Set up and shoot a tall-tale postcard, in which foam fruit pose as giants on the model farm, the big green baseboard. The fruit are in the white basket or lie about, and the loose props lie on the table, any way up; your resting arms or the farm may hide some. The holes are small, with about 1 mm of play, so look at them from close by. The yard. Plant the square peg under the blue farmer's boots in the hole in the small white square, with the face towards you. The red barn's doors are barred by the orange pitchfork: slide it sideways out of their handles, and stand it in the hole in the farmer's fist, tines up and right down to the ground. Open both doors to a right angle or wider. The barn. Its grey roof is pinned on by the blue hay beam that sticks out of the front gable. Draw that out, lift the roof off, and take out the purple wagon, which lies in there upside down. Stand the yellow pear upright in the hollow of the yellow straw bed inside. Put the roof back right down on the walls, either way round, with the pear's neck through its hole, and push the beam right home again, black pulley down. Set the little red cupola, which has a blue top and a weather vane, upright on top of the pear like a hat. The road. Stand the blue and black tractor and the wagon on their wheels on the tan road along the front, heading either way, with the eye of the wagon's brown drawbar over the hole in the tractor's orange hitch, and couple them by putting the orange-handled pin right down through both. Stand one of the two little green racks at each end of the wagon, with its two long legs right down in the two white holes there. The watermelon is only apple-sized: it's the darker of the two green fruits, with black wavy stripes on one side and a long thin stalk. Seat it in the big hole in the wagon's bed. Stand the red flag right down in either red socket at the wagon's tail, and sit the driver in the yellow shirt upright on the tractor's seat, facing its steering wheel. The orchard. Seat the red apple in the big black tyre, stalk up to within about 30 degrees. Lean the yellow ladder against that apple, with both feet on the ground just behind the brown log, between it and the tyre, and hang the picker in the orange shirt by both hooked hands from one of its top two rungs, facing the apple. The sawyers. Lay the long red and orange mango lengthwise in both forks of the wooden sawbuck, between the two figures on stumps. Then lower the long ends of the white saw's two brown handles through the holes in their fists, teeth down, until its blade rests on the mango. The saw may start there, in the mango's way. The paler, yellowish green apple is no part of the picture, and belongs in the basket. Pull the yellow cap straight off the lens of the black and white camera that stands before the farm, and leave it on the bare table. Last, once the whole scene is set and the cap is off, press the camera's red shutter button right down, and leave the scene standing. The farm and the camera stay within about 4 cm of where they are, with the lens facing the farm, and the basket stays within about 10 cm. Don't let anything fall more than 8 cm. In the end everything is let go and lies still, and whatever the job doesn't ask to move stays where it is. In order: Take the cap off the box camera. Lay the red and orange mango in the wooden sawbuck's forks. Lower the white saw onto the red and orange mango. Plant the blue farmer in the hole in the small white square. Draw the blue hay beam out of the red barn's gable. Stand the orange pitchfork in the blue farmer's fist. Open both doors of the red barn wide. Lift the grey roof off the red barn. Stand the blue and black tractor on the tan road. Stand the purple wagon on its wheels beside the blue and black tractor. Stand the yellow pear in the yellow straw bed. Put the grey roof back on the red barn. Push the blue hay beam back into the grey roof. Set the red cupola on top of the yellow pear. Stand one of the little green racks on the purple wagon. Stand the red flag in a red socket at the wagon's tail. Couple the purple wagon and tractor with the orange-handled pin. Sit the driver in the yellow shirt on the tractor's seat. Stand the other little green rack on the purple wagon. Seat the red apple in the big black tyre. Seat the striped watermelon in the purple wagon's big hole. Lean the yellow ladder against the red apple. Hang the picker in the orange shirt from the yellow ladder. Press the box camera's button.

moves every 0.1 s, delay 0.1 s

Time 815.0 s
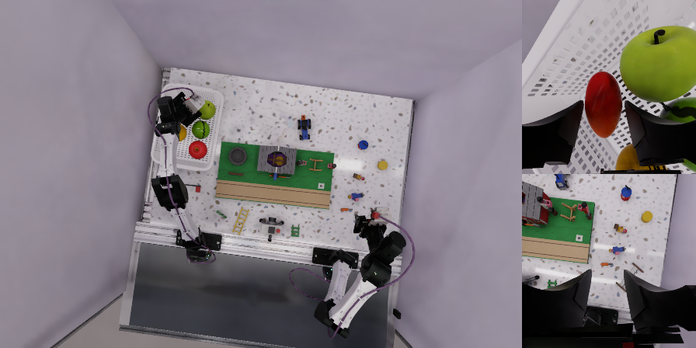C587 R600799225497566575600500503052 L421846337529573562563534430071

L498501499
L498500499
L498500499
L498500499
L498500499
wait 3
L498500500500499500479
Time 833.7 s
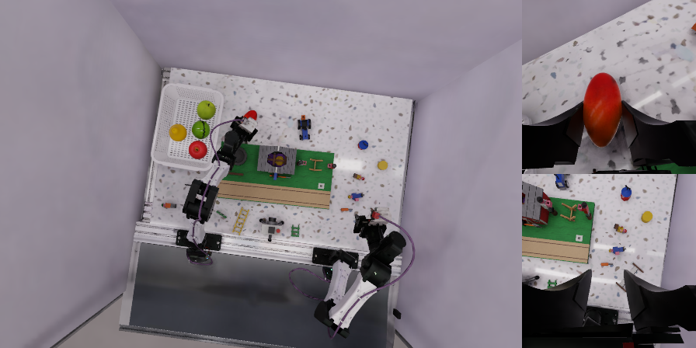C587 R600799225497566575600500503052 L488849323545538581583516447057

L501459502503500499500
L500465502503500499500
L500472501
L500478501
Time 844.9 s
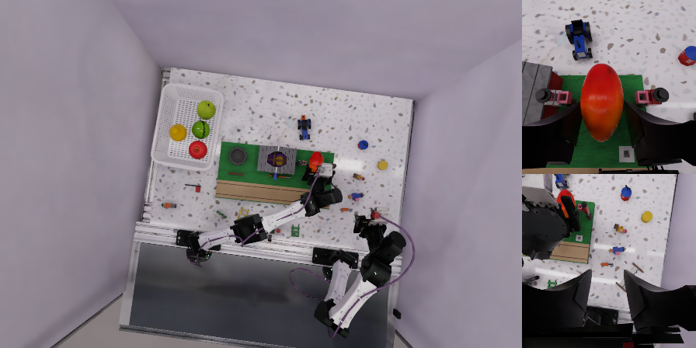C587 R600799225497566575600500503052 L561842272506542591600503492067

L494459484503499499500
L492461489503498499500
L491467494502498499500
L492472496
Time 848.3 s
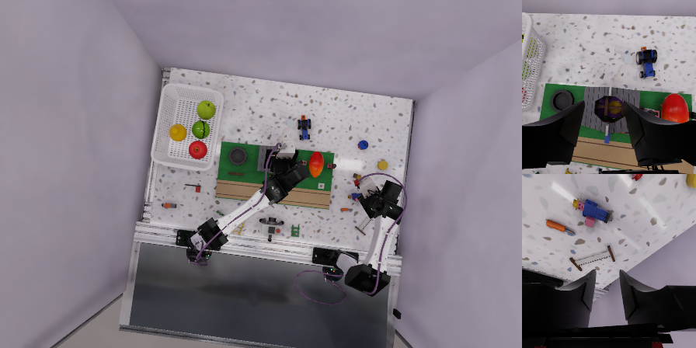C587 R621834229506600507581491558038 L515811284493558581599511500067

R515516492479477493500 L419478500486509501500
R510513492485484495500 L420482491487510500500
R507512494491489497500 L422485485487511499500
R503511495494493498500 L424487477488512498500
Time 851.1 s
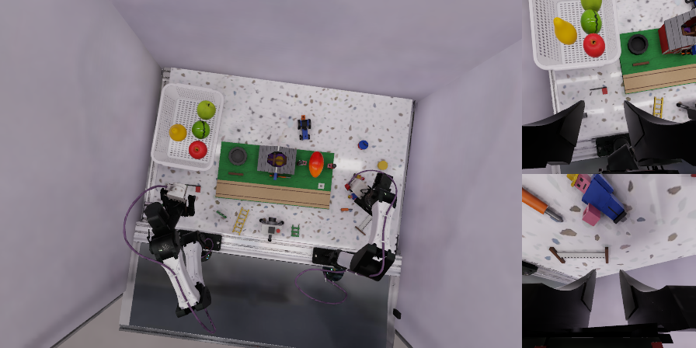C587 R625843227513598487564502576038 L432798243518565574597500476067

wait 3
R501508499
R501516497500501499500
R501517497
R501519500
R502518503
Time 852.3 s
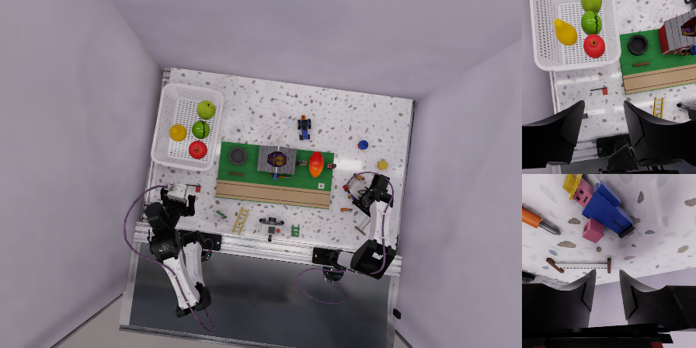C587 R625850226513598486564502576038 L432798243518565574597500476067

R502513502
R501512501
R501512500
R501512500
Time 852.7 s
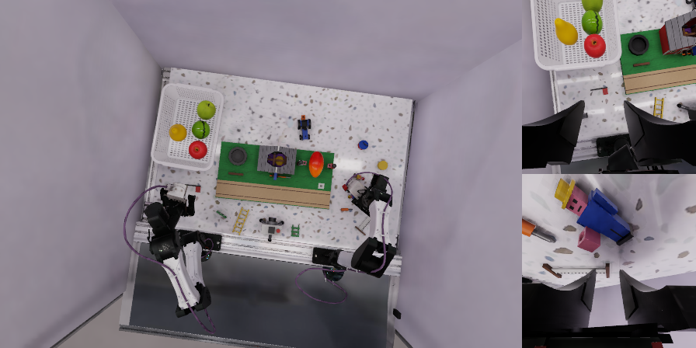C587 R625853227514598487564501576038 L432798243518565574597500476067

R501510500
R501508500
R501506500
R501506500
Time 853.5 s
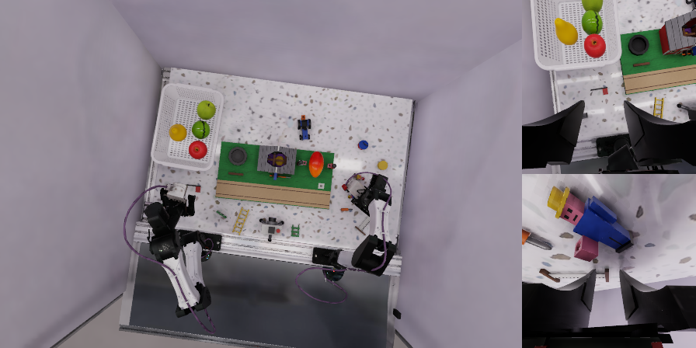C587 R625855227514598487564501576038 L432798243518565574597500476067

hold
hold
hold
hold
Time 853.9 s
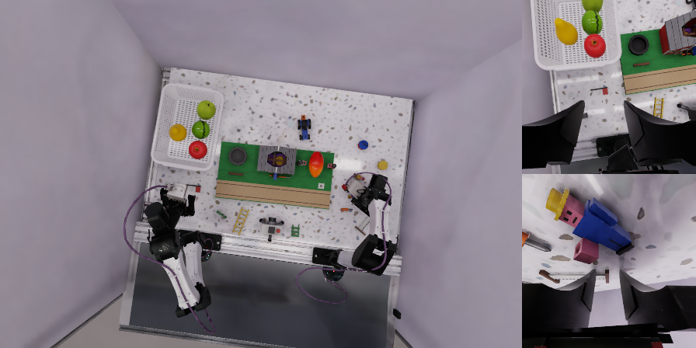C587 R625856227514598487565501576038 L432798243518565574597500476067

R501500500500500500463
R500500500500500500463
R500500500500500500476
R500500500500499500495
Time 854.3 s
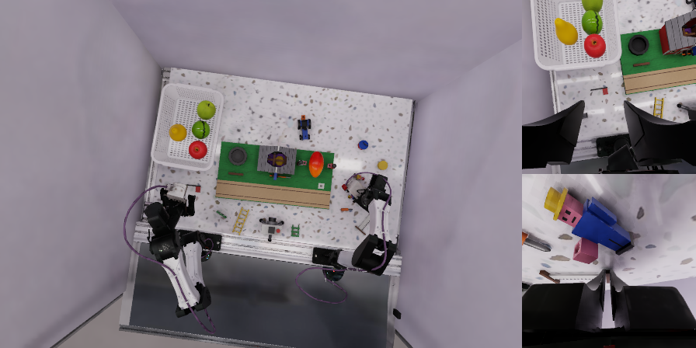C587 R625856227514598487565501576006 L432798243518565574597500476067

R500500500500500500495
R500500500500500500495
R500490501
R500480501
R500472501
R500464503
R501463505
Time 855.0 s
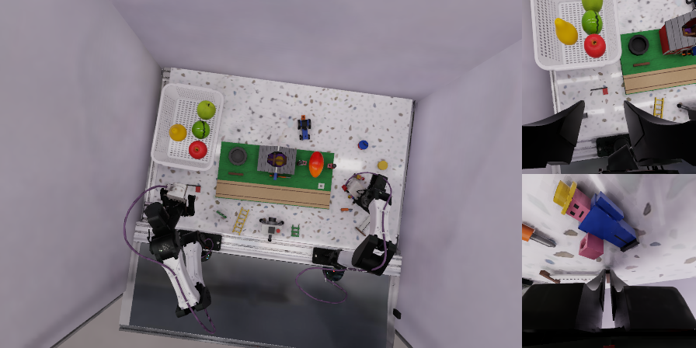C587 R625854226513598484565504576006 L432798243518565574597500476067

R501465503
R500472501
R500476500
R500481501
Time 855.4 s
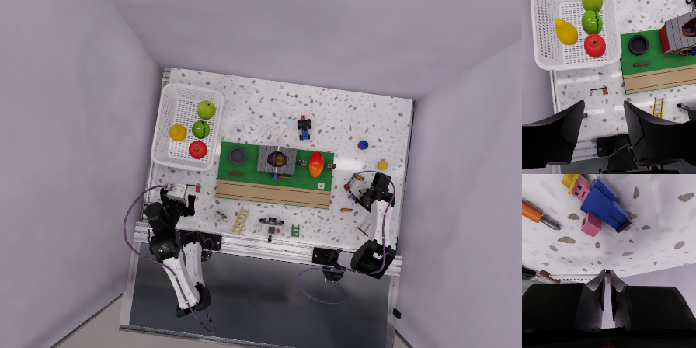C587 R625848226513598485565503576006 L432798243518565574597500476067

R501483503
R501484504504500499495
R502485505504500499495
R502485505504500499495
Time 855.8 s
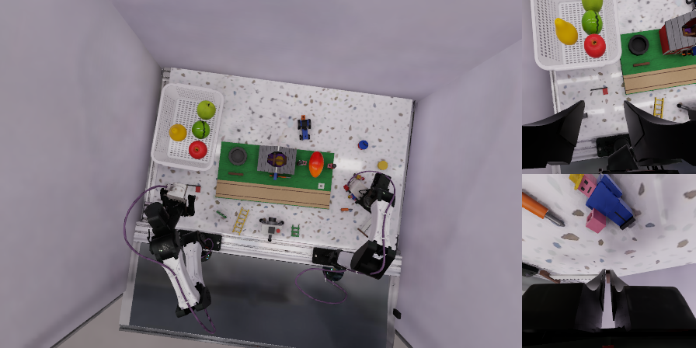C587 R625847226513598484565504576006 L432798243518565574597500476067

R501485505504500499495
R501487505503500499495
R500492503
R500498501
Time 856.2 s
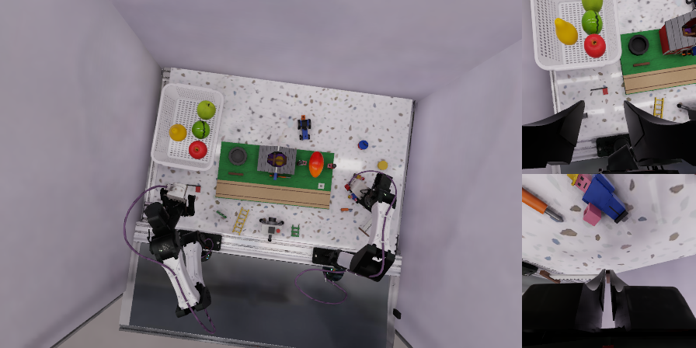C587 R625843227514598487565501576006 L432798243518565574597500476067

hold
R500502499
hold
hold
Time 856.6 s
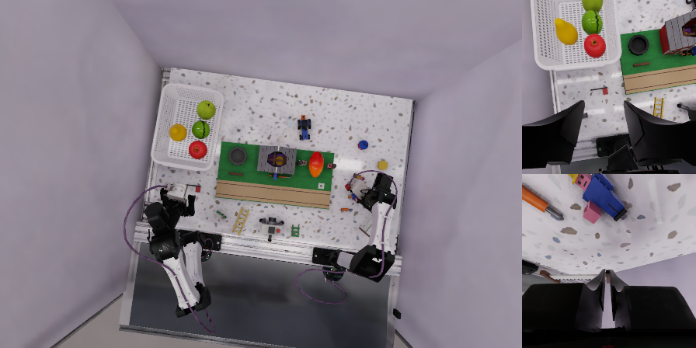C587 R625843227514598487565501576006 L432798243518565574597500476067

R499502501
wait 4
R498496511507503497495
R496490523513506494495
R490479543526511490495
R484468561537514487495
R478454572547517488495
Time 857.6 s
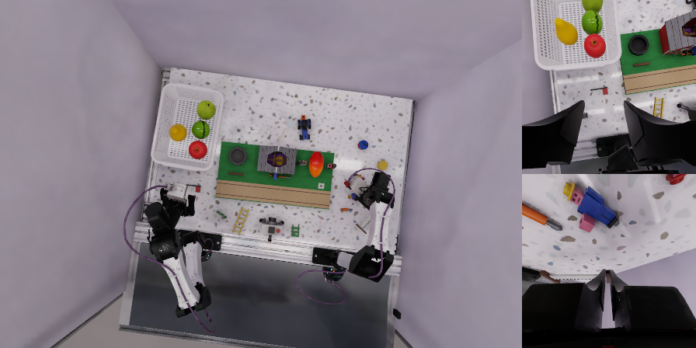C587 R623841232517598494569492572006 L432798243518565574597500476067

R475447575552520491495
R471441572554521498495
R468437569555522502495
R463430563555520508495
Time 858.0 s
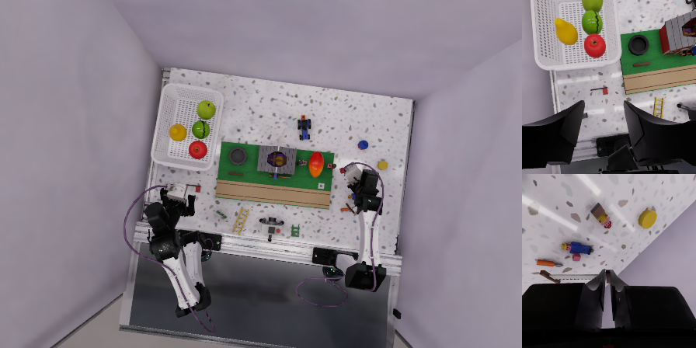C587 R613829249525591532576461552006 L432798243518565574597500476067

R460424559556519513495
R456425553555517519495
R454427548555515523495
R451449544553513527495
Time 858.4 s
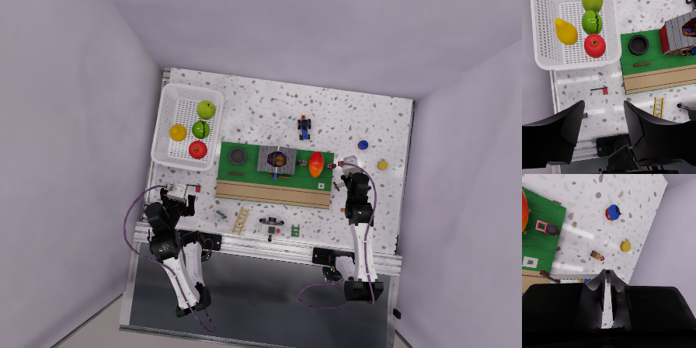C587 R599813263523572565587455520006 L432798243518565574597500476067

R449472540551511530495
R454492530546508530495
R459494524543507530495
R469484518540505526495
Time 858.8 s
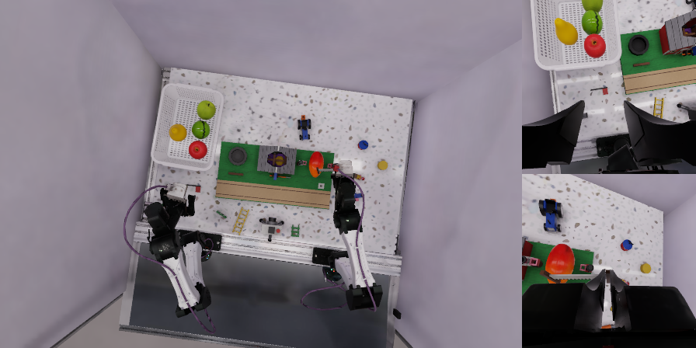C587 R584814270514550585597474500006 L432798243518565574597500476067

R476472514538505523495
R486470513531504516495
R492476511524503511495
R497481509518502507495
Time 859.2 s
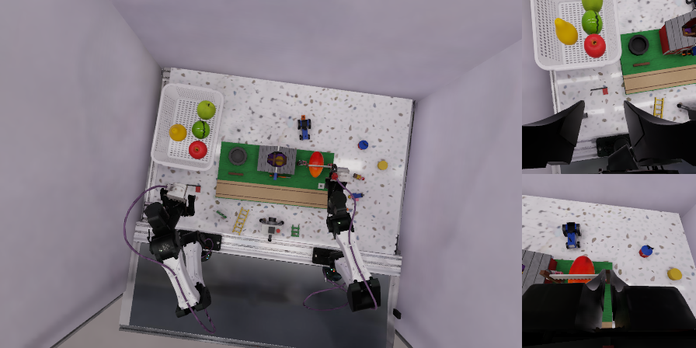C587 R576817272509533594599492493006 L432798243518565574597500476067

R499488507514502505495
R499491505511502503495
R500492504509502502495
R500491503508501501495
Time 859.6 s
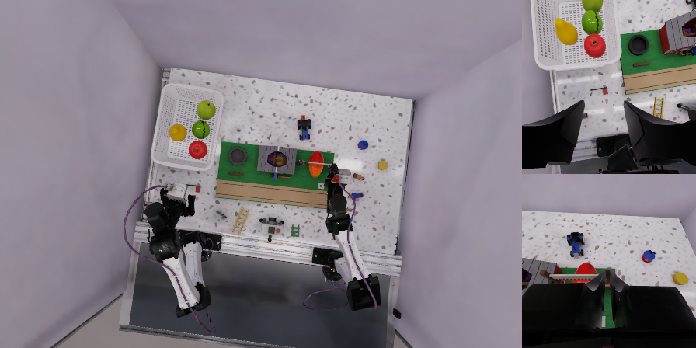C587 R576816273509527596600497492006 L432798243518565574597500476067

R499490503508501501495
R499491502507501501495
R499492502506501501495
R499493502506501501495
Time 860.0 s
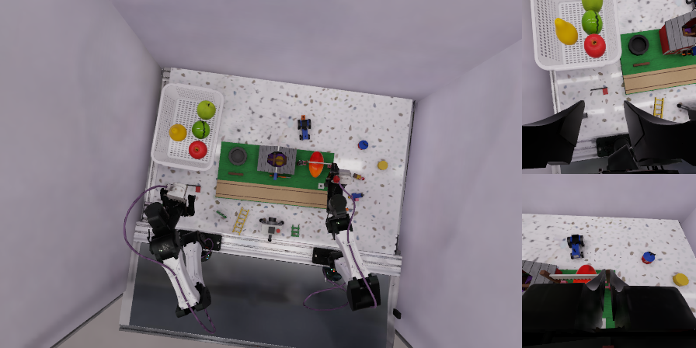C587 R576816274509525596600497491006 L432798243518565574597500476067

R500492502505501501495
R500492502504500501495
R500494502
R499496501
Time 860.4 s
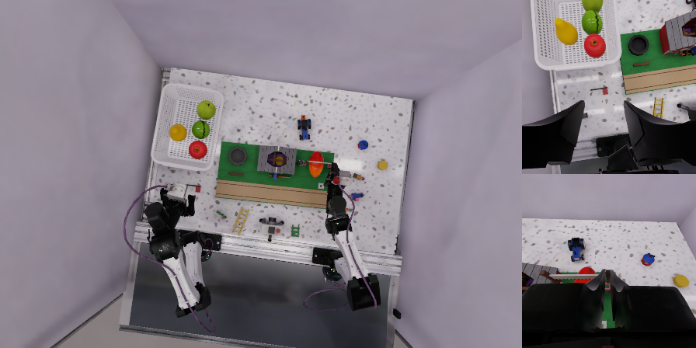C587 R576814274510521597600498490006 L432798243518565574597500476067

hold
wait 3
R500505498
R499510496500500502495
R499511496
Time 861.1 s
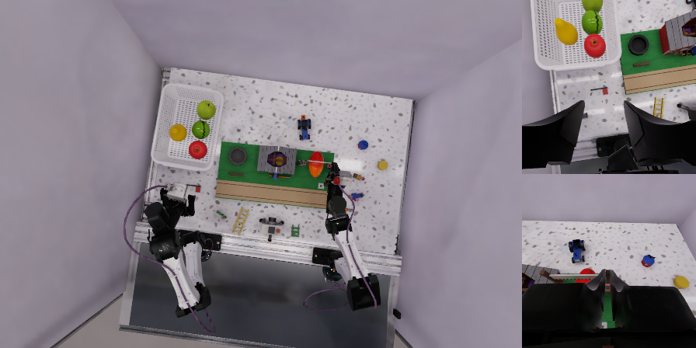C587 R576814274510520597600499490006 L432798243518565574597500476067

R499513497
R499511500
R499511501
R499509501
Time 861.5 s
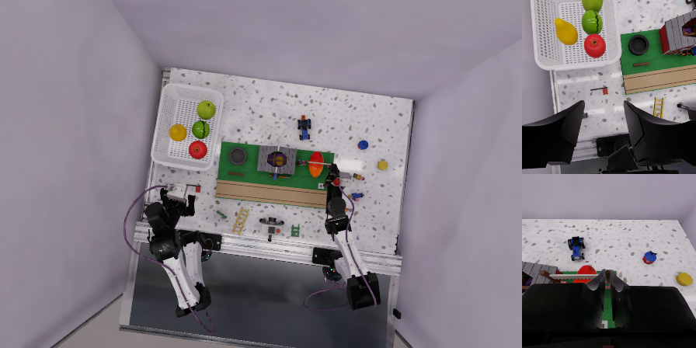C587 R576817273510520597599500490006 L432798243518565574597500476067

R499507500
R499506500
R499507500
R499509500
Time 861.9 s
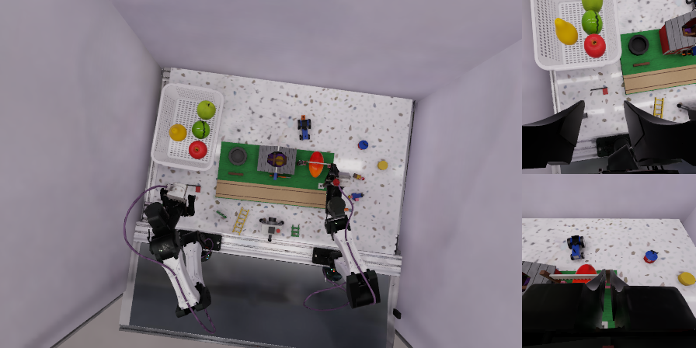C587 R576819273510520597599500490006 L432798243518565574597500476067

R499508500
R499507500
R499506500
R499504500
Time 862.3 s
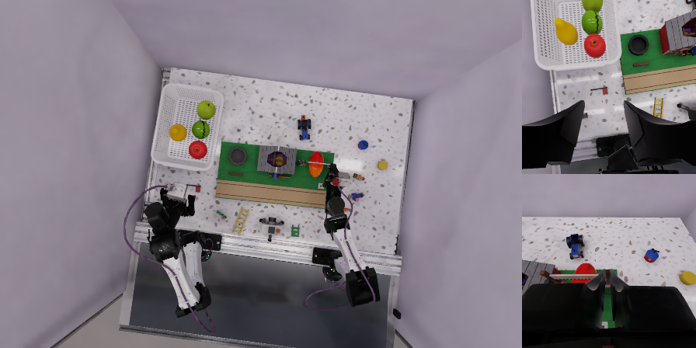C587 R576820273510520597599500490006 L432798243518565574597500476067

R499504499
R499504499
R499504499
R499504499
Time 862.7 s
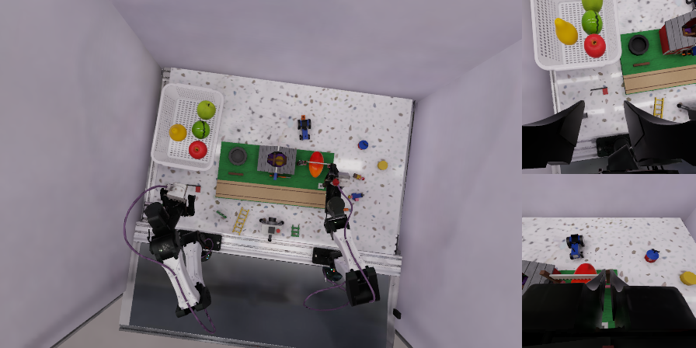C587 R576821273510520598599500490006 L432798243518565574597500476067

R499503499
hold
hold
hold
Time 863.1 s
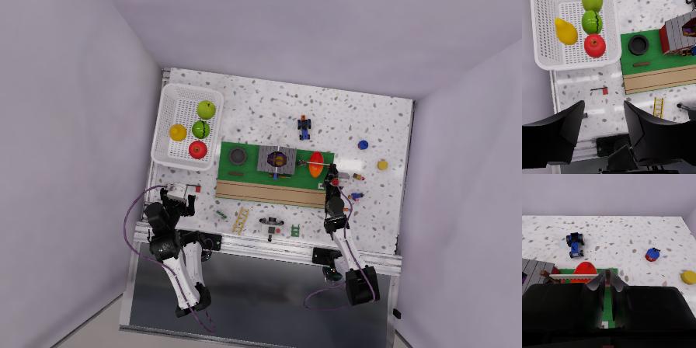C587 R576822273510520597600500490006 L432798243518565574597500476067

hold
R500503500
R500506500
R500507499
R500507500
R500505500
R500504500
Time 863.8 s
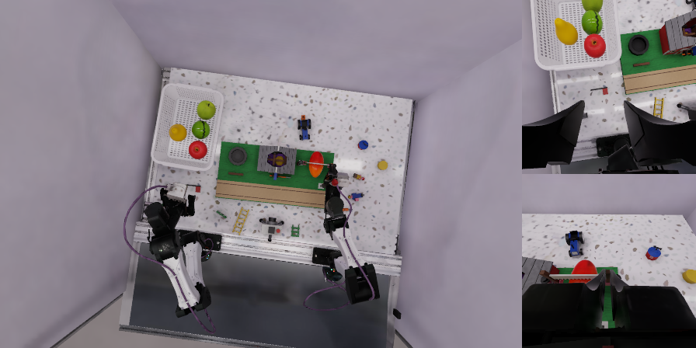C587 R576824273509521597600500490006 L432798243518565574597500476067

hold
hold
hold
hold
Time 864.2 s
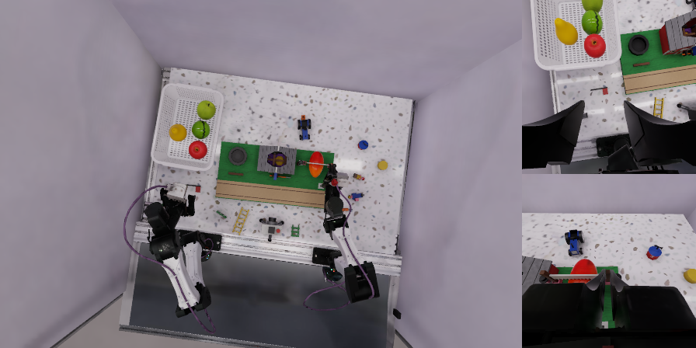C587 R576825273509520597600500490006 L432798243518565574597500476067

R500500500500500499514
R500500500500500499514
R500500500500500499512
hold
hold
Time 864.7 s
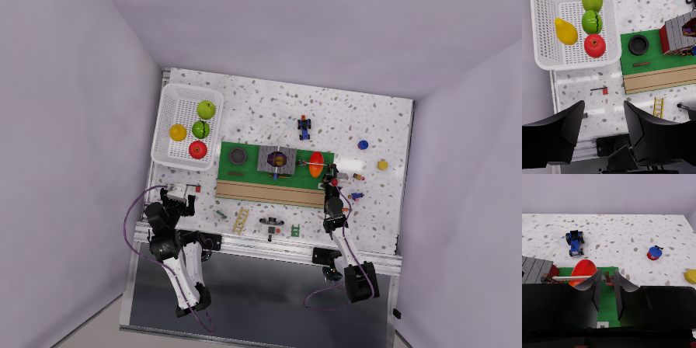C587 R575824273509520598600500491019 L432798243518565574597500476067

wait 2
R500501492
R500501485498500500500
R499492479
R499479477
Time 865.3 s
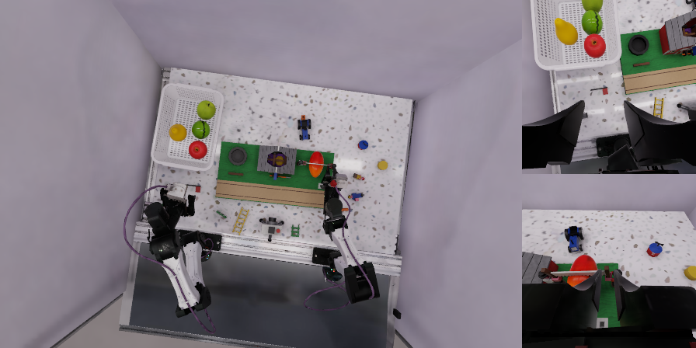C587 R575826271509522597600500491019 L432798243518565574597500476067

R499475480501500501500
R499482481
R501496484497501500500
R501503486495501500500
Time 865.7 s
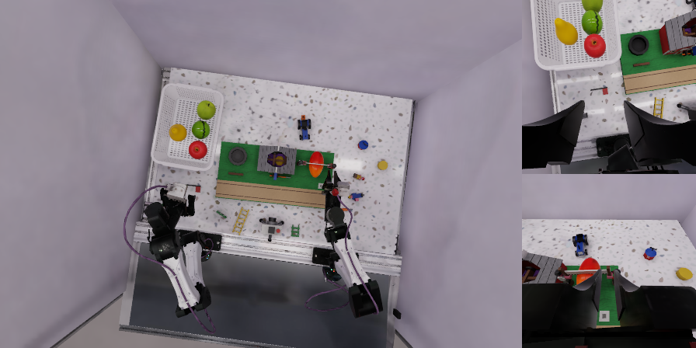C587 R574817266508516598600501491019 L432798243518565574597500476067

R501504490496501500500
R502504493496501500500
R501504495497501500500
R501503496
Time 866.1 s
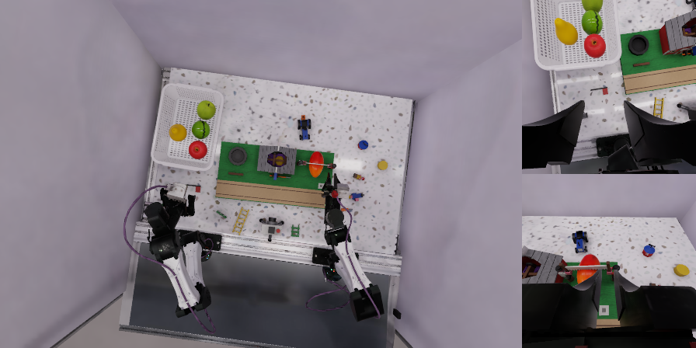C587 R574817264509519598600500491019 L432798243518565574597500476067

R501502497
R501501497
R501500498
hold
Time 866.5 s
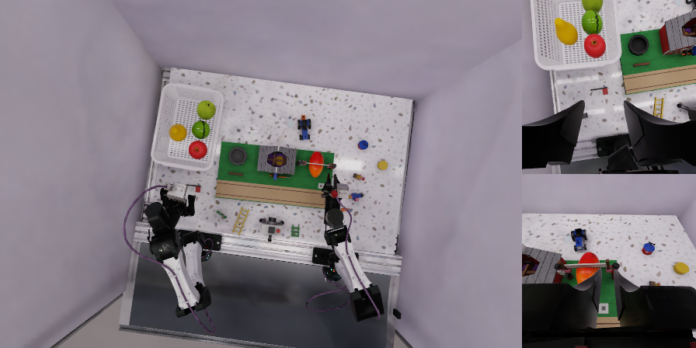C587 R574818263509520598600500491019 L432798243518565574597500476067

hold
hold
hold
hold
